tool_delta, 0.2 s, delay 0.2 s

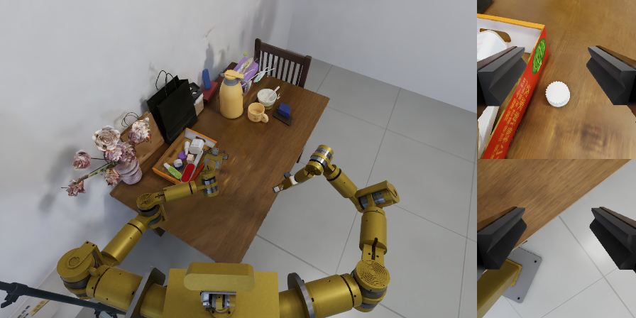R 224 1199 613, -17 95 26, 92 6 39, 64. L -108 1227 860, 4 64 77, 98 13 -16, 61. Camera 1334, 1 83 55, 100 -1 0

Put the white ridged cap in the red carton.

R500500500500500500501 L451503540500500500502
